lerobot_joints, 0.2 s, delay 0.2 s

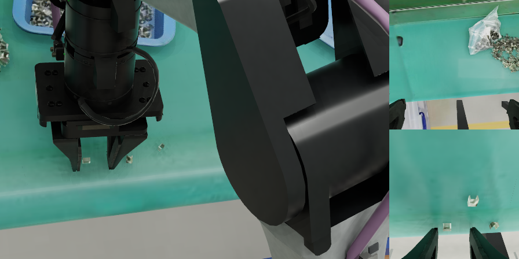R joints 24 127 87 -69 -6 21, 289 -79 17, -34 -4 -94, 5 -100 2, 27. L joints 13 73 90 -78 6 11, 275 277 316, 49 1 -87, 2 -100 -1, 90. Camera 3 3 714, 40 -23 -89, -9 -97 21
{"right_j1.pos": 24.5, "right_j2.pos": 127.1, "right_j3.pos": 87.1, "right_j4.pos": -69.5, "right_j5.pos": -6.3, "right_j6.pos": 20.7, "right_grip.pos": 30, "left_j1.pos": 13.1, "left_j2.pos": 73.5, "left_j3.pos": 90.5, "left_j4.pos": -78.1, "left_j5.pos": 5.8, "left_j6.pos": 10.8, "left_grip.pos": 100}

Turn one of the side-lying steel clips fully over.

{"right_j1.pos": 24.6, "right_j2.pos": 126.6, "right_j3.pos": 86.5, "right_j4.pos": -66.8, "right_j5.pos": -6.9, "right_j6.pos": 21.2, "right_grip.pos": 30, "left_j1.pos": 13.1, "left_j2.pos": 73.5, "left_j3.pos": 90.5, "left_j4.pos": -78.1, "left_j5.pos": 5.8, "left_j6.pos": 10.8, "left_grip.pos": 100}
